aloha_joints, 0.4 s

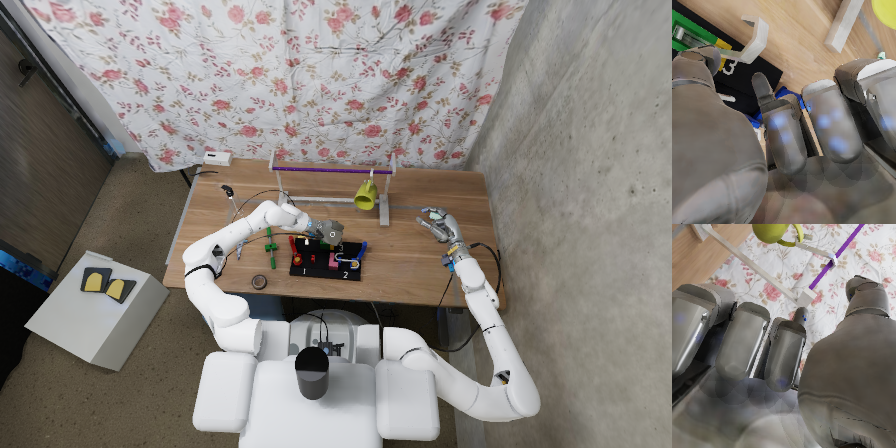R joints -112 -58 44 -127 49 -5 1, 487 -317 348, 42 86 -28, -81 49 30, 42, tips -66 -135 238, -61 -187 238, -29 -143 139, -8 -144 135, 11 -149 126. L joints -4 45 71 -99 88 -49 9, 512 9 122, 60 1 -80, -2 -100 -2, 31, tips -65 147 221, -65 189 222, -33 154 124, -12 156 120, 8 162 113. Camera -193 -43 1420, 51 2 -86, 5 -100 0
[-0.074, 0.793, 1.235, -1.724, 1.529, -0.859, 0.151, 0.33, -0.065, 0.147, 0.221, -0.065, 0.189, 0.222, -0.033, 0.154, 0.124, -0.012, 0.156, 0.120, 0.008, 0.162, 0.113, -1.961, -1.010, 0.761, -2.209, 0.852, -0.081, 0.015, 0.45, -0.066, -0.135, 0.238, -0.061, -0.187, 0.238, -0.029, -0.143, 0.139, -0.008, -0.144, 0.135, 0.011, -0.149, 0.126]

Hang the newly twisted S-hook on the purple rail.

[-0.074, 0.771, 1.248, -1.678, 1.563, -0.848, 0.187, 0.32, -0.065, 0.147, 0.221, -0.065, 0.190, 0.222, -0.033, 0.154, 0.124, -0.012, 0.156, 0.120, 0.008, 0.162, 0.113, -1.961, -1.010, 0.761, -2.209, 0.852, -0.081, 0.015, 0.47, -0.066, -0.135, 0.237, -0.061, -0.187, 0.238, -0.029, -0.143, 0.139, -0.008, -0.144, 0.134, 0.011, -0.149, 0.126]
